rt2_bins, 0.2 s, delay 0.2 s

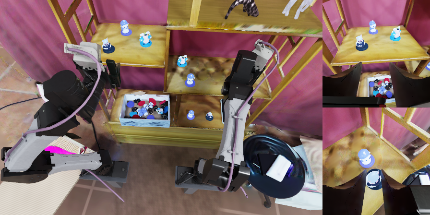R 333 -375 369, 71 -64 -29, -66 -75 1, 29. L 209 147 505, 99 -8 8, -8 -100 -1, 58. Camera -196 -47 900, 54 3 -84, 8 -100 1

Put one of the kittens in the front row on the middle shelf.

0 127 114 125 128 127 124 214 128 128 128 128 128 128 84
